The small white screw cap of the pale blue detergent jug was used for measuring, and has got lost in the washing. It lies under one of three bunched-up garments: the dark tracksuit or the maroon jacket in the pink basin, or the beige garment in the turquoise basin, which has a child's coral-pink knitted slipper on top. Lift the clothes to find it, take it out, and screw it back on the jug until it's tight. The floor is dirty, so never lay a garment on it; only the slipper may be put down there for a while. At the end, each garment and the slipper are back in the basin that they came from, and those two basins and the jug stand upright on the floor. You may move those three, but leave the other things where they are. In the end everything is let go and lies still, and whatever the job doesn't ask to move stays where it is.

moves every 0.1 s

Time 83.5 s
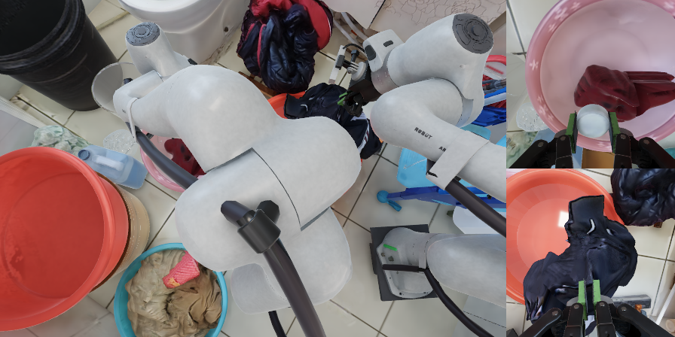C577 R562663332480596519530488595010e620565216 L439699338496600497582501443040e503573258

L466492494496479500490
L464492495496477500490
L471494497497480499490
L468493497497479499490
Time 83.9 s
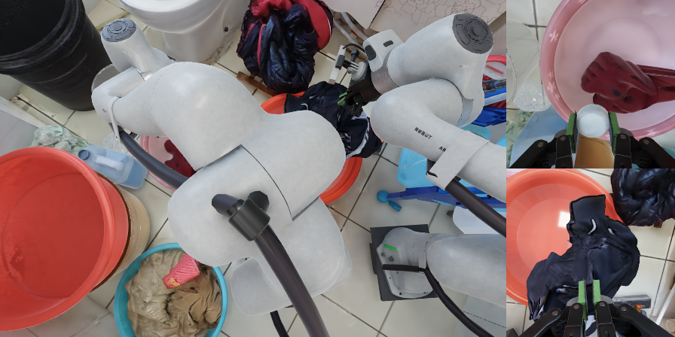C577 R562663332480596519530488595010e620565216 L428697336495600494591502458040e500575260

L465492497497477499490
L472493499498480498490
L469492499498479498490
L466491499498477498490
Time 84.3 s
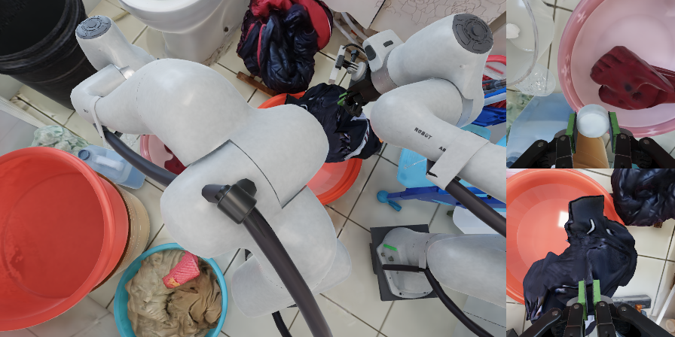C577 R562663332480596519530488595010e620565216 L419695334496600493596502473040e497577263

L473492499498480498490
L468492499498478499490
L466491500498476499490
L473492501498480498490
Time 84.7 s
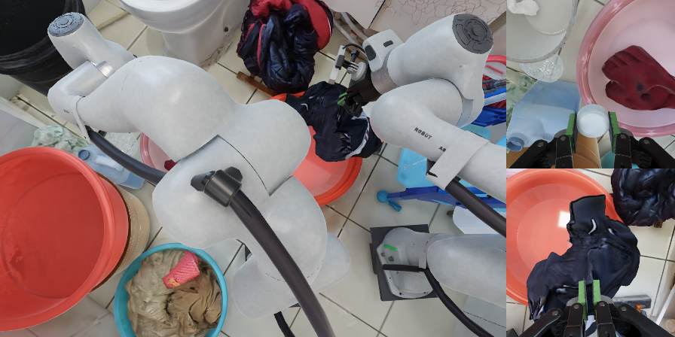C577 R562663332480596519530488595010e620565216 L407693332497600491600502494040e493581266

L468492500498479498490
L465491499498477498490
L471492500498480499490
L468493497498480499490
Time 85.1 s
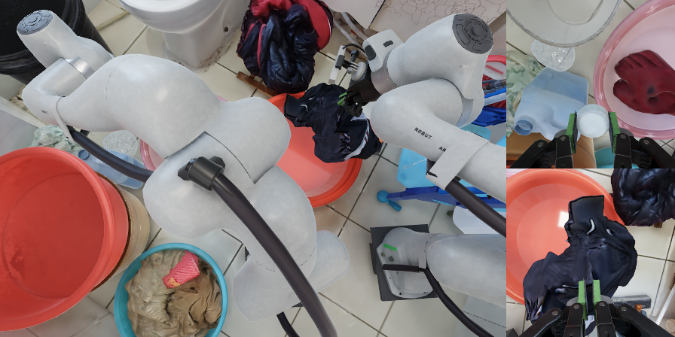C577 R562663332480596519530488595010e620565216 L396691330499599490599502513040e488585269

L467494495498480499490
L473495495498482499490
L470496490498483499490
L469497486499483499490
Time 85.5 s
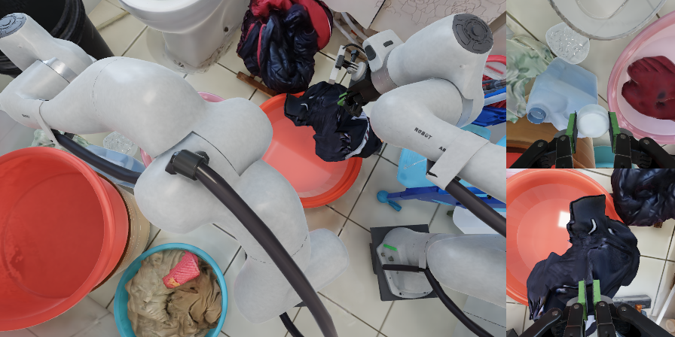C577 R562663332480596519530488595010e620565216 L386690327500599489596503528040e482590270

L472497486499485499490
L472498481499486499490
L473499477499487498490
L474500476499488498490
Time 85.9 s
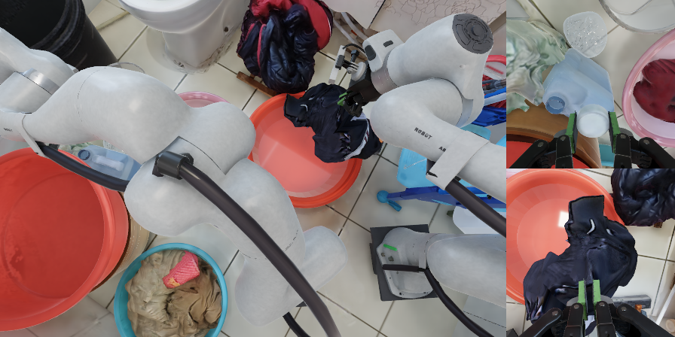C577 R562663332480596519530488595010e620565216 L376691319501599488592504538040e477593270

L482499483499490498490
L485499487499491499490
L489499491499492499490
L491499492499493499490
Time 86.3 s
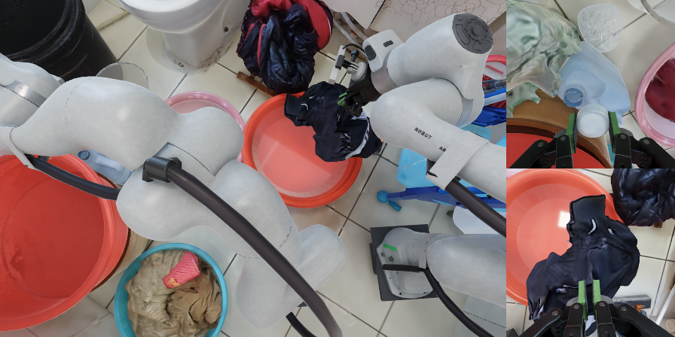C577 R562663332480596519530488595010e620565216 L370692312501599488590504544040e473596269

L492498493499493499490
L493498494499493499490
L495497496499494498490
L497497498500495498490
